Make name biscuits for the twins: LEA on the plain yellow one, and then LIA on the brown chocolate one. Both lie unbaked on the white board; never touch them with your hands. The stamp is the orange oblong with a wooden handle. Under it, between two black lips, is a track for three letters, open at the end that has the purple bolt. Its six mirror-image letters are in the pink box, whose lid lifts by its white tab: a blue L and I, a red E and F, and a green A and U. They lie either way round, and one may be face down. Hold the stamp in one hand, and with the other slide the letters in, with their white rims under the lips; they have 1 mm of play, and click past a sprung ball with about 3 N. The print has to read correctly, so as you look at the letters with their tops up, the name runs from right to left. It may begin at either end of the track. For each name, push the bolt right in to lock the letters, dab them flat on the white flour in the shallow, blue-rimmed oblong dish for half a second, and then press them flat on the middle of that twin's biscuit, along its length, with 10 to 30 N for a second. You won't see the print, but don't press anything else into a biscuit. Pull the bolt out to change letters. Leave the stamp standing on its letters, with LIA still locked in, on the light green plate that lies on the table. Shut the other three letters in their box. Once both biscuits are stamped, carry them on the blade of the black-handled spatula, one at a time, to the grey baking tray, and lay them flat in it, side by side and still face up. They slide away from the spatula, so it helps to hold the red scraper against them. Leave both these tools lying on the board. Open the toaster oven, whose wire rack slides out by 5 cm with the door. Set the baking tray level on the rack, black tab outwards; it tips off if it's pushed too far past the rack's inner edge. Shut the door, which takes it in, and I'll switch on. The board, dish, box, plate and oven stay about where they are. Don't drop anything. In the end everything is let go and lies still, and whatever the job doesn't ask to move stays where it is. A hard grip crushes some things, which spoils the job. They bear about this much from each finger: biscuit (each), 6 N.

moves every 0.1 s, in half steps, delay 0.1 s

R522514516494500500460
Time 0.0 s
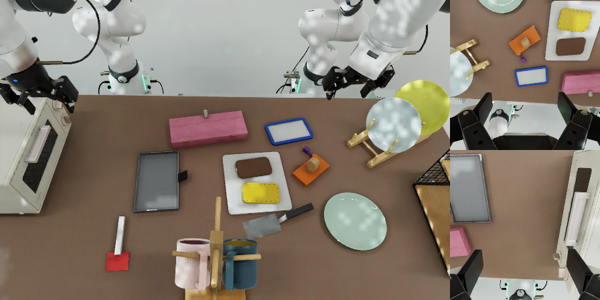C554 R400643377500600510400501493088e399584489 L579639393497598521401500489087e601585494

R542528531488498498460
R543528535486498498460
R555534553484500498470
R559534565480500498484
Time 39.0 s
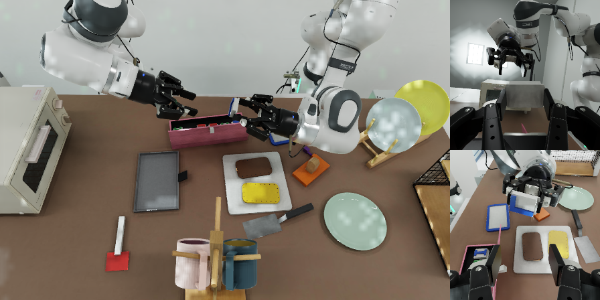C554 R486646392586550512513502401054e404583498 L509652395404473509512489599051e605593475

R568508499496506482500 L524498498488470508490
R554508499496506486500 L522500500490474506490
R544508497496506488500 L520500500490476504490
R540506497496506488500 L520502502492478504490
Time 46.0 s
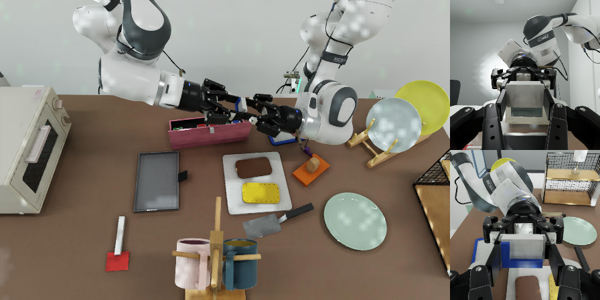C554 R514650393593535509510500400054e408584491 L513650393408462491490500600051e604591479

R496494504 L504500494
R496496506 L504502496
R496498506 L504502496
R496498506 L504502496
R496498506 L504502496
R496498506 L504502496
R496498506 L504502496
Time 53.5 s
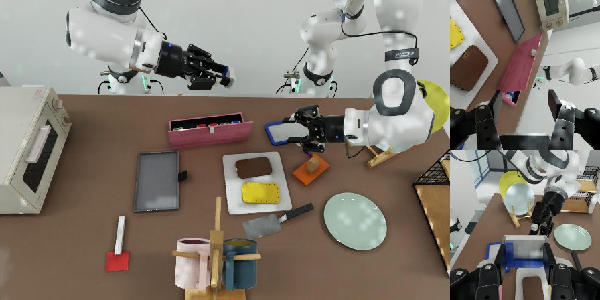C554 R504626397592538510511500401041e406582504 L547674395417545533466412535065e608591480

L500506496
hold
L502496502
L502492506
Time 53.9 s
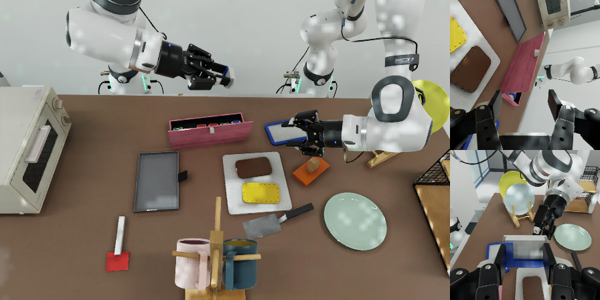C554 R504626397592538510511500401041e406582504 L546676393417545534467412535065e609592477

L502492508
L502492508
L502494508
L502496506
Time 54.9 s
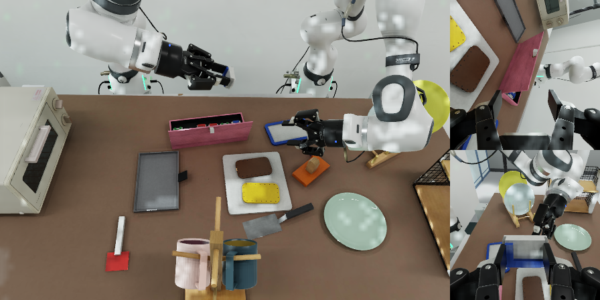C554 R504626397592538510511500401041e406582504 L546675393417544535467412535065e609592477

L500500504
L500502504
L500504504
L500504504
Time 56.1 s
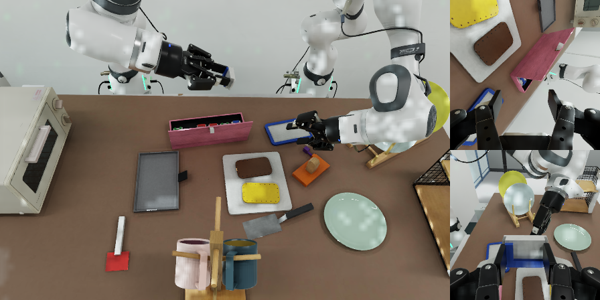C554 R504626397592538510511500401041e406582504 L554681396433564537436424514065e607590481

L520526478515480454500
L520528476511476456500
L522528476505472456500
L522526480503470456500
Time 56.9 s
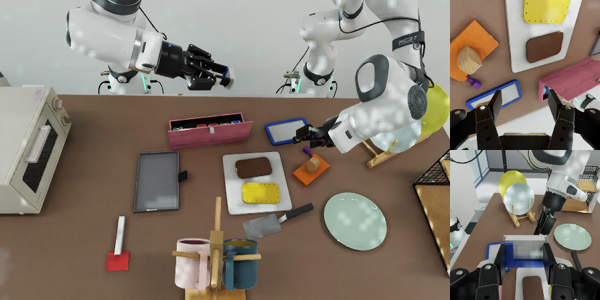C554 R504626397592538510511500401041e406582504 L563687393457584531410458488065e604589484

L524530494497468458500
L524530492495466460500
L524532492491462464500
L526532494487460466500
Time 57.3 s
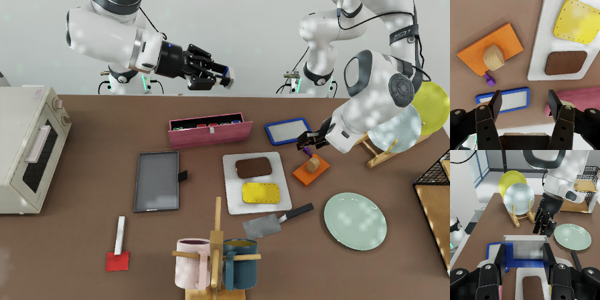C554 R504626397592538510511500401041e406582504 L568692393473593524407481470065e602587488

L526530496483460468500
L526528498480462470500
L516518500484472478500
L512516500486476482500
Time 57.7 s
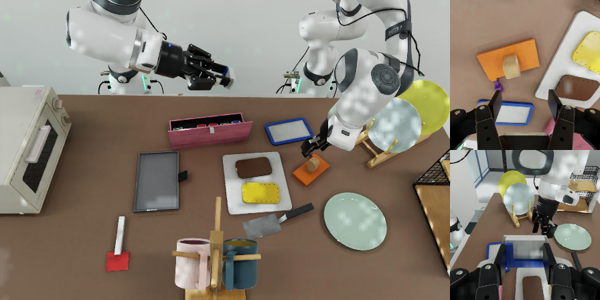C554 R504626397592538510511500401041e406582504 L573696392485598513412493453065e601586493

L510516498486478482500
L510516494486478482500
L504514496488484486500
L500512496490484488500
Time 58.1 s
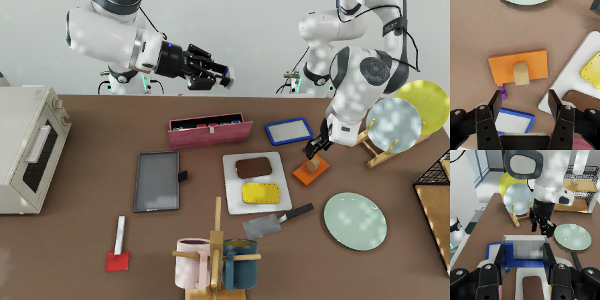C554 R504626397592538510511500401041e406582504 L576698392492599507417497444065e600585496

L500512496490484488500
L502512496488482486500
L500512496490486488500
L494508498492492492500
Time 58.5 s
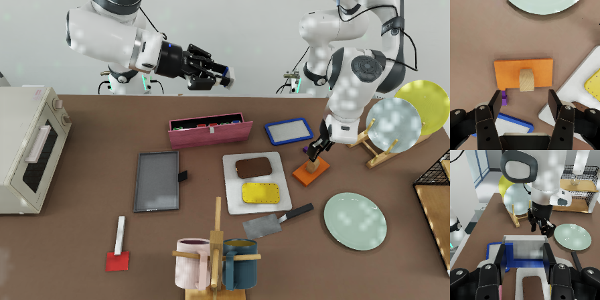C554 R504626397592538510511500401041e406582504 L579700392498600503422500437065e600584497

L490504498494496496500
L488500496
L486500496
L486500496
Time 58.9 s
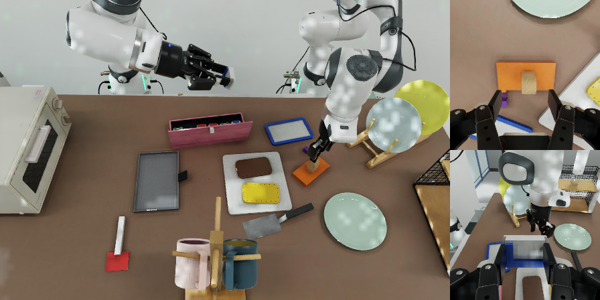C554 R504626397592538510511500401041e406582504 L579700392500600502424501434065e600584498

L486500496
L488500498
L492500498
hold
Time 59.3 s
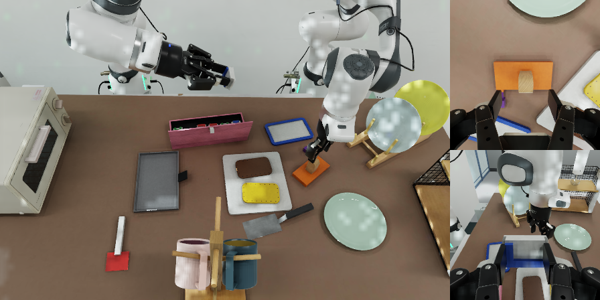C554 R504626397592538510511500401041e406582504 L578700391500600500424500435065e599584498

hold
hold
hold
L502518500500500500489
L502536500500500500489
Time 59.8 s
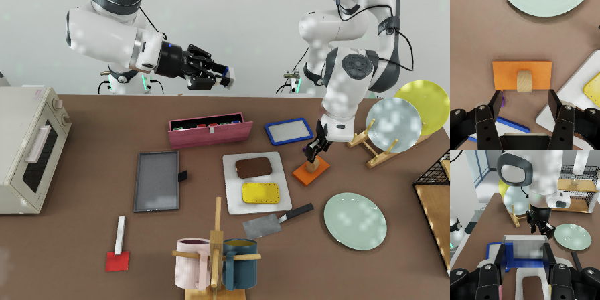C554 R504626397592538510511500401041e406582504 L577700391500600500424500435065e599584498

L502552500502500500490
L500564500
L498552494
L494554490
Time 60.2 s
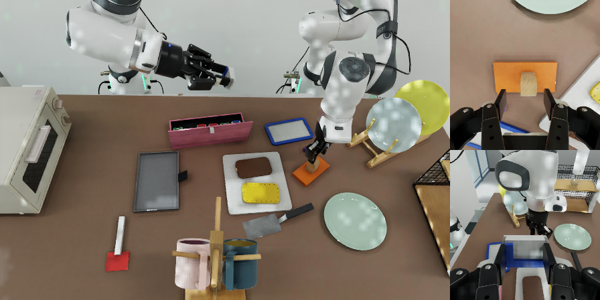C554 R504626397592538510511500401041e406582504 L578705393501600499424500435054e599584497

L494552486
L494552486
L494544486
L494540486
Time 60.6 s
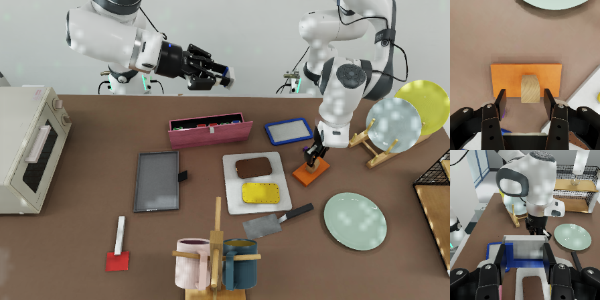C554 R504626397592538510511500401041e406582504 L578710393501600499424501435054e600585495

L494536486
L494536488
L494538488
L494540488
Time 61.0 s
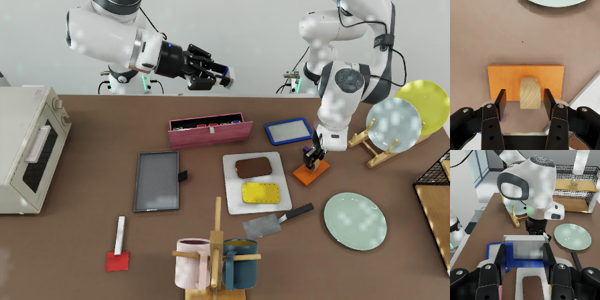C554 R504626397592538510511500401041e406582504 L578713393501600499424501435054e600586493

L494538488
L494532488
L494526488
L494522488
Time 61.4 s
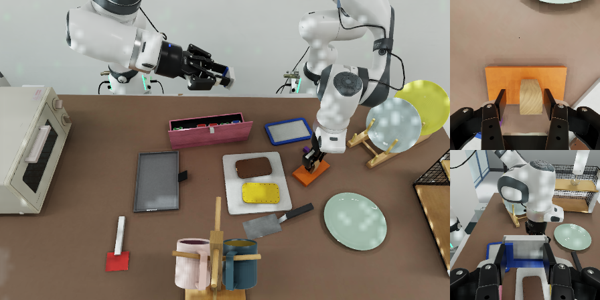C554 R504626397592538510511500401041e406582504 L578716393501600500424501435054e600586491

L494520488
L494516488
L494512488
L496506488
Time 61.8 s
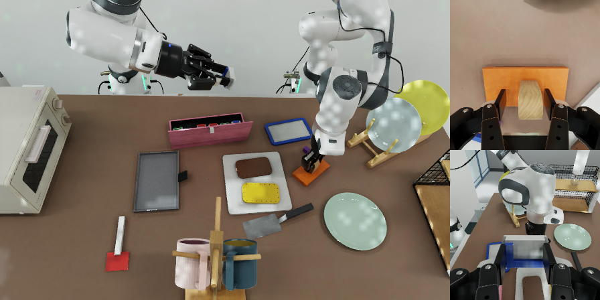C554 R504626397592538510511500401041e406582504 L578718393501600500424501435054e600587489

L498500490
L500496494
L502496500
L502496504
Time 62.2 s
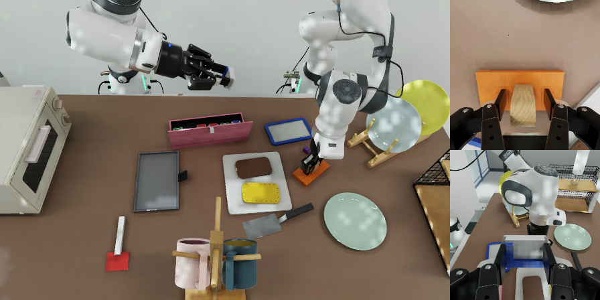C554 R504626397592538510511500401041e406582504 L577719391500600500424500435054e600587487

L502496506
L502496506
L502496506
L502496506
L502496506
L502496506
L502496506
L502496504
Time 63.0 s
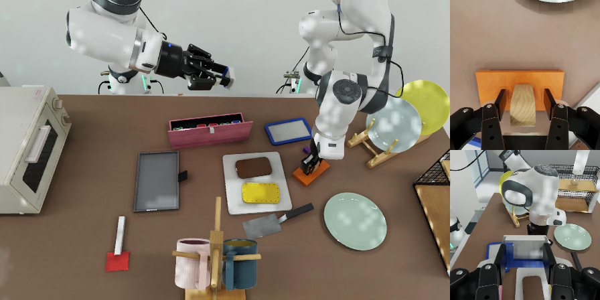C554 R504626397592538510511500401041e406582504 L577719391500600501424501435054e600587487

L502496504
L502496502
L502496502
L502496502
L502496502
L502496502
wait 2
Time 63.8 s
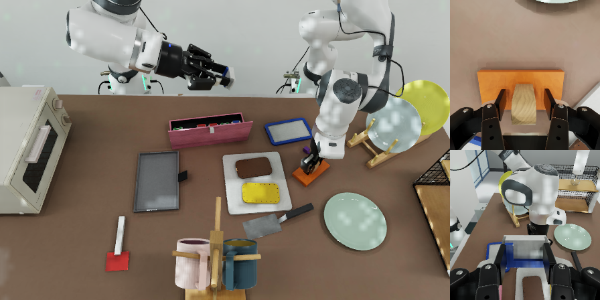C554 R504626397592538510511500401041e406582504 L577718391500600501424501435054e600587487

hold
L500502504
L500504504
hold
L500502500498500500460
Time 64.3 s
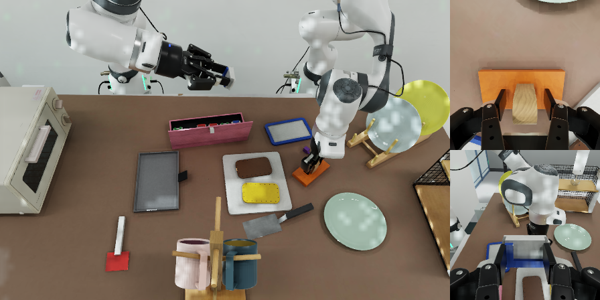C554 R504626397592538510511500401041e406582504 L578718392501600501424501435054e600587488

L500500498498500500460
L500498498498500500460
L498500498498500502463
L498500498498500502475
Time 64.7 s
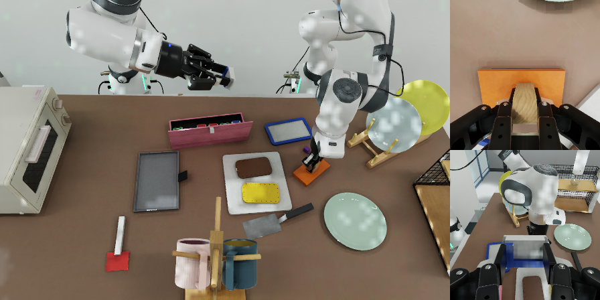C554 R504626397592538510511500401041e406582504 L578718392501600501424501435025e600587488

L498500496498500502475
L498500496498500502475
hold
hold
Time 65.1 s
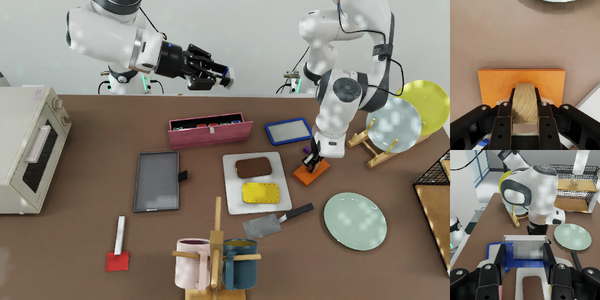C554 R504626397592538510511500401041e406582504 L578718392501600500424501435025e600587488

hold
hold
L498472500
L498442500
L498440502
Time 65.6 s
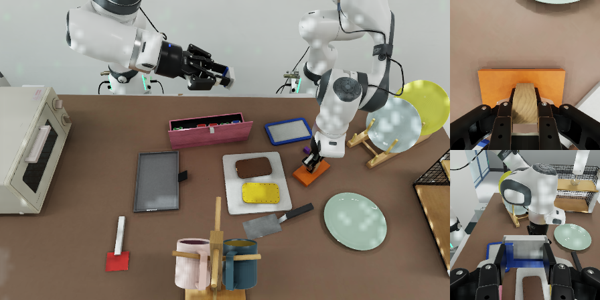C554 R504626397592538510511500401041e406582504 L578717391500600500424500435025e600587489

L490424506510490504490
L482416508520480510490
L472428506528470514490
L466442499530464518490
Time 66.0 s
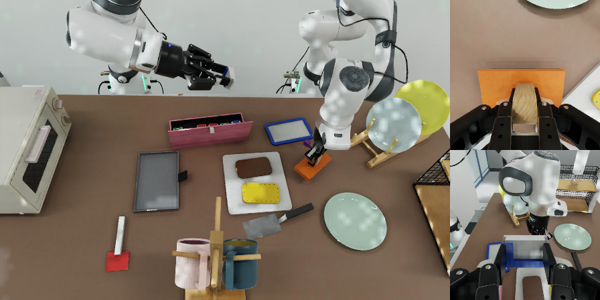C554 R504626397592538510511500401041e406582504 L577708392498600503428500430025e600585494

L464460495532460519490
L462472495534460521490
L460480491536458521490
L458484485538458523490
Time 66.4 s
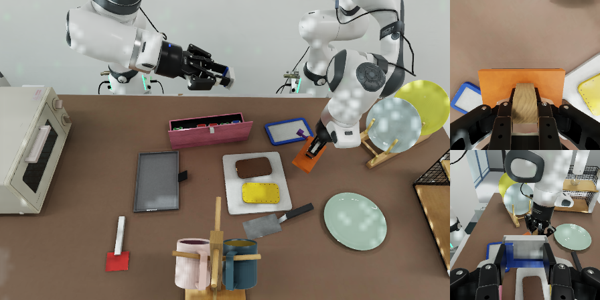C554 R504626397592538510511500401041e406582504 L572699395487598513443504418025e600585493

L460486483538458523490
L460484481538460523490
L460482483540460523490
L460480483542462523490
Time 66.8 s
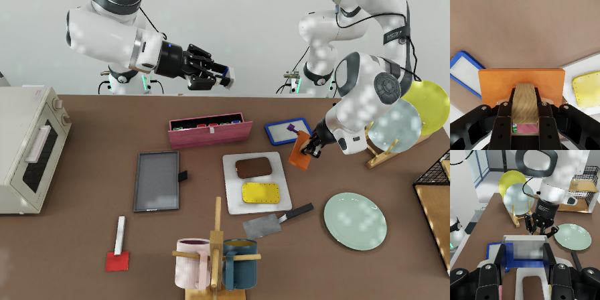C554 R504626397592538510511500401041e406582504 L567696395473593524460512409025e601587489

L460478483542462523490
L460476483542464523490
L460476483542464523490
L460474483544464523490
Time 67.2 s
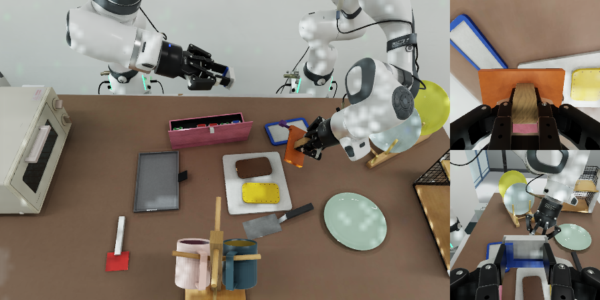C554 R504626397592538510511500401041e406582504 L561692396459585533477525406025e603589484

L460474483544464523490
L460474483544464523490
L462472485544466525490
L462472485544466525490
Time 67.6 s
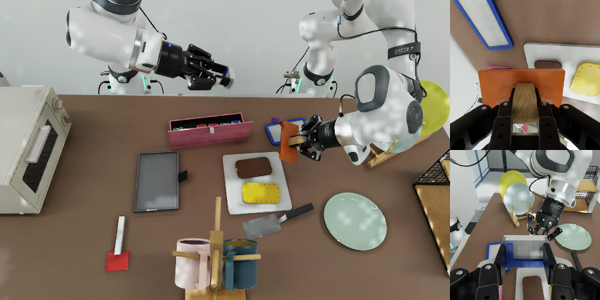C554 R504626397592538510511500401041e406582504 L555688396444574538491540409025e604591480

L462470485544468527490
L462468485544468527490
L462468485546470527490
L464468485546470527490
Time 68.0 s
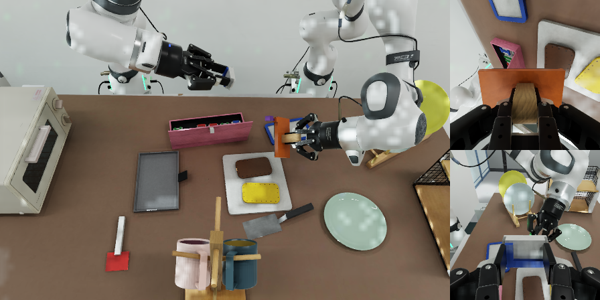C554 R504626397592538510511500401041e406582504 L549683396428558539503558419025e606592477

L464468487546470529490
L464468489544470529490
L464468491544472531490
L466468495544472531490
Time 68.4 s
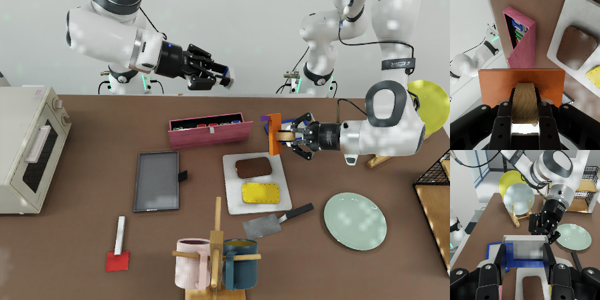C554 R504626397592538510511500401041e406582504 L544679395418544536507571430025e607593475

L466466495545474533490
L464464495545474533490
L464462495543476535490
L464462493543476535490
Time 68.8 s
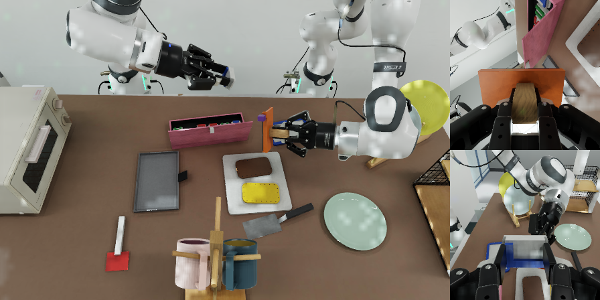C554 R504626397592538510511500401041e406582504 L537674395407523529505586449025e607593475

L464462493541476537490
L464460493541476537490
L464458495541476539490
L464454497541478539490
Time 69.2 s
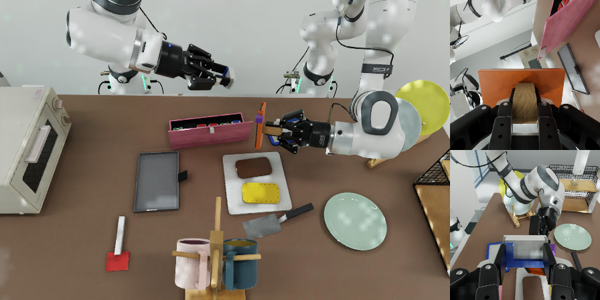C554 R504626397592538510511500401041e406582504 L532670394402506520498593464025e607593475

L464452497539478541490
L464450497537480543490
L466448497535480543490
L466446497533480543490
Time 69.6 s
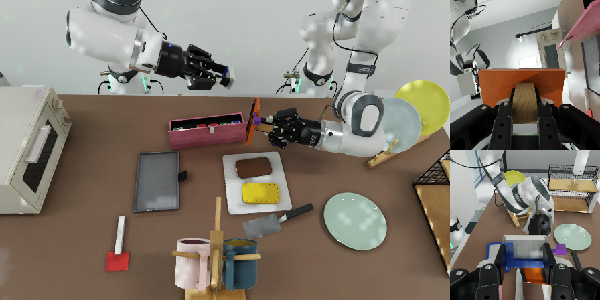C554 R504626397592538510511500401041e406582504 L525665394401486507484597481025e607593475

R526508494 L470448498531480541490
R548514491 L476452498527482536490
R558516489 L484458498522488528490
R564518487 L494464498514494520490
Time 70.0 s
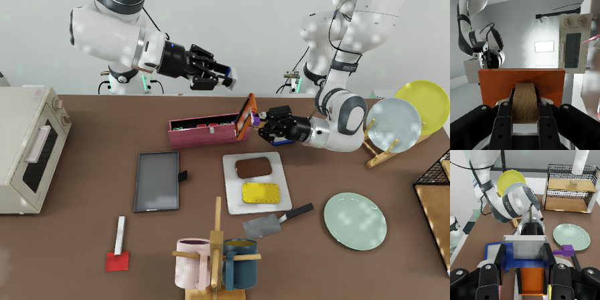C554 R507627397592538509510499401041e406582504 L520661394405469493469595493025e605593475

R560516481 L500468496508498514490
R552512477 L504470494504498510490
R546508475 L504470494502500508490
R540504475 L504472494502500508490
